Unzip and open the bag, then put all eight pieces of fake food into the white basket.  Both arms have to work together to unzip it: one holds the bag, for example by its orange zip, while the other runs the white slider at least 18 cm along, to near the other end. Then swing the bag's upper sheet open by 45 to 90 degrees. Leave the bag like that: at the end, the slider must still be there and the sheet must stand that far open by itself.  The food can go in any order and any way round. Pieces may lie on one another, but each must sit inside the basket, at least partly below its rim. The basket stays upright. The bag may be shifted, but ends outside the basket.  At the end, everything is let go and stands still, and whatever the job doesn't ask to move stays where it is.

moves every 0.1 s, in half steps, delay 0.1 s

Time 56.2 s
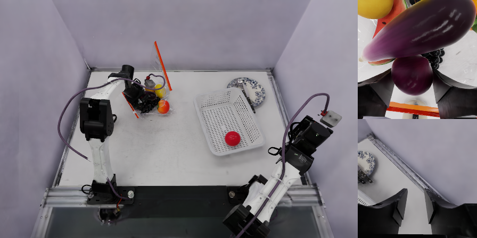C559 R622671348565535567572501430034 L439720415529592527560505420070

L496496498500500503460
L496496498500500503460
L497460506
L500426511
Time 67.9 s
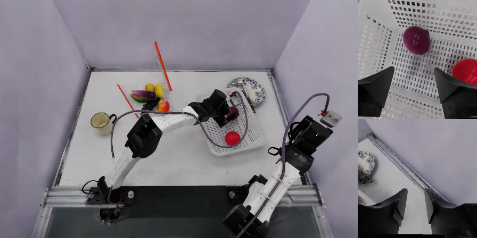C559 R622671348565535567572501430034 L550708393567558546546515413084

L407436496495468486500
L429434503499472484500
L432430505499470482500
L429438503500470479500
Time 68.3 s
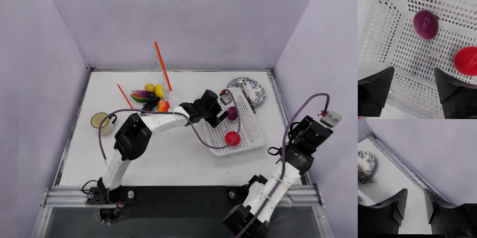C559 R622671348565535567572501430034 L538703391562559552558510419084

L408454492494466481500
L425458498496472484500
L429448503498470480500
L428450501498470477500
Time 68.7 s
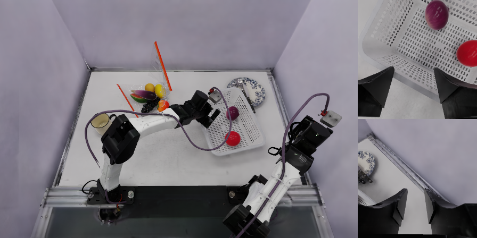C559 R622671348565535567572501430034 L527701388558560555567504426084

L410464490494468478500
L401462493491464476500
L403456494491462473500
L412458496493464474500
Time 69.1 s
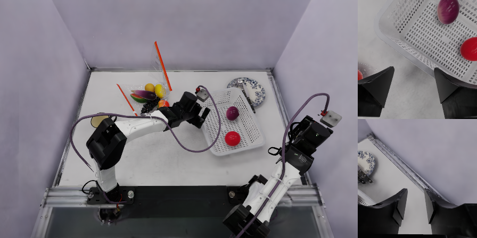C559 R622671348565535567572501430034 L513698385554559561577494437084

L411464492491464473494
L408470492488464473494
L417478492488468475495
L415478493487468474500
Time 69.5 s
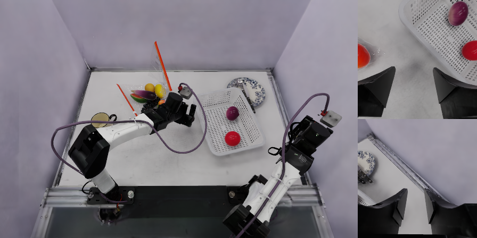C559 R622671348565535567572501430034 L499695383549557566586482451079

L414480489486468472500
L426490487486474475500
L421490485484472474495
L421492485480470472495
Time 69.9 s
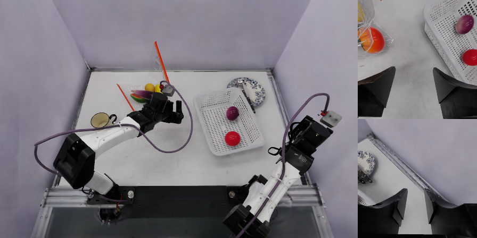C559 R622671348565535567572501430034 L487692383545555570589471466078

L437500484481478477500
L431500487478474476500
L430500488476474473500
L421506491472468472495
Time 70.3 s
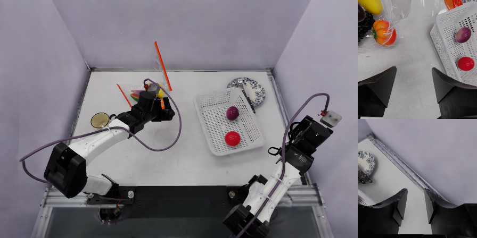C559 R622671348565535567572501430034 L477690383541555572589458481075

L415508496467464470495
L426510502467464470494
L435516506466464472500
L444516516464464473500
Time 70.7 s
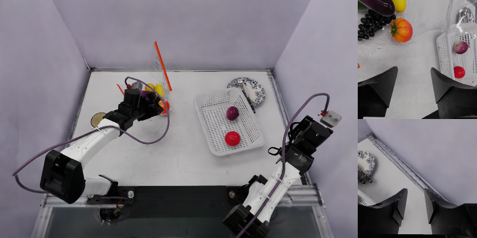C559 R622671348565535567572501430034 L464691386534559573584446505068

L451512526466462474500
L458510543466460477500
L461518549465458480500
L464524555465456483495
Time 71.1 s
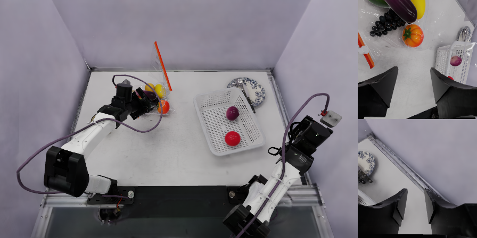C559 R622671348565535567572501430034 L457691392527566570574439529068

L463528558465454486495
L466530564465452489500
L463532569466448493500
L464536571469448496500
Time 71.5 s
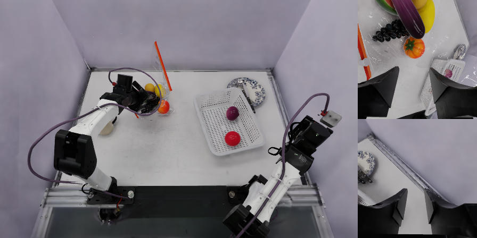C559 R622671348565535567572501430034 L454693403519574565562440551064

L465540565472448499500
L465538548476456500500
L469538537480464502500
L470536527484470504500
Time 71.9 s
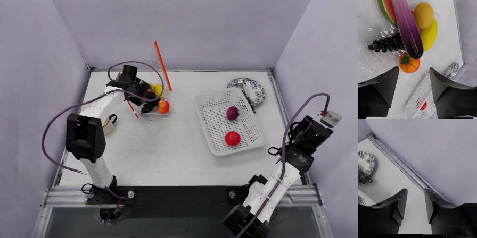C559 R622671348565535567572501430034 L452698413508580560549445567064

L473532524486476505500
L474532521488480505500
L475528517488482505500
L477526513491484505500
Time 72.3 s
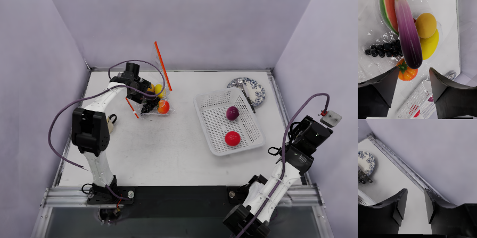C559 R622671348565535567572501430034 L451701418503582557544447573064

L478522512491486505500
L478522512491486505500
L478524512491486505500
L478522509491488505500
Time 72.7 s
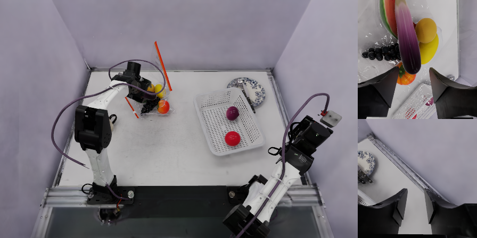C559 R622671348565535567572501430034 L451702421501583556540448575064

L479522500491490505500
L479516498491492505500
L480514496494494505500
L480512496494494505500
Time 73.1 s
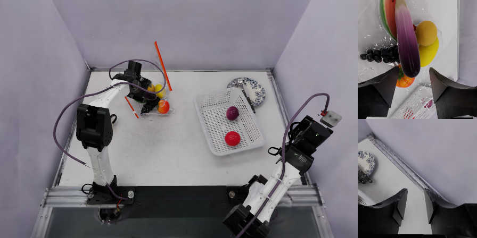C559 R622671348565535567572501430034 L451703421500583556539449577064

L480514496494494505500
L482514495494494505500
L487512495496496504500
L494506497
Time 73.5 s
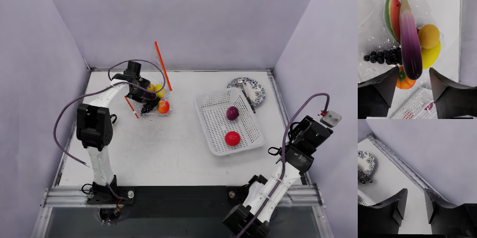C559 R622671348565535567572501430034 L449705421497584553538452579064

hold
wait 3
L500516508501504499500
L498532518
L502550528
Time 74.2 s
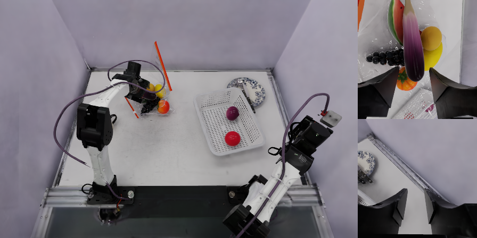C559 R622671348565535567572501430034 L448705421496585553538452579064

L506564536
L511558533501506499500
L514542530503508497500
L513518526506508497500
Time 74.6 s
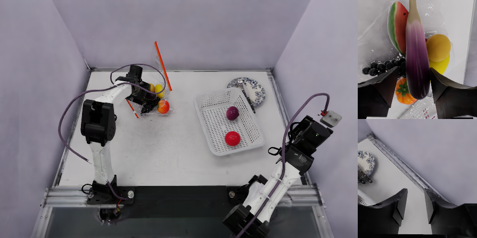C559 R622671348565535567572501430034 L447716425495586551538455581064

L515508519506508497500
L514506512504508496486
L514504509504508496486
L514502506503508497489
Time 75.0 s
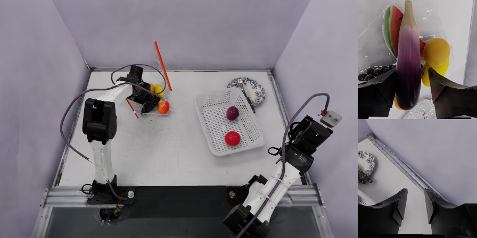C559 R622671348565535567572501430034 L447717426495585552538454580056

L514500506504508496500
L514500506503508497500
L514500506503506497500
L511500503503506497460
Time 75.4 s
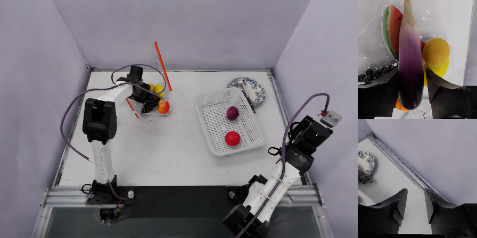C559 R622671348565535567572501430034 L448717427495585552538453580050

L508500503503504497460
L507500502501504499460
L504502499500502500460
L502504496499502501460
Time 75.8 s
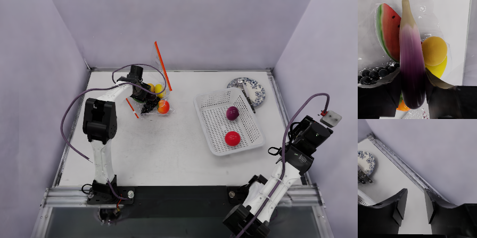C559 R622671348565535567572501430034 L449716428498584554539451578041

L503468492
L505432487
L506398483
L506368483
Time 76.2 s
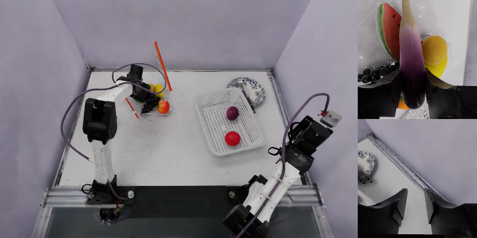C559 R622671348565535567572501430034 L449713428497585553540453579041

L508354476
L507348466
L503380465
L497416464
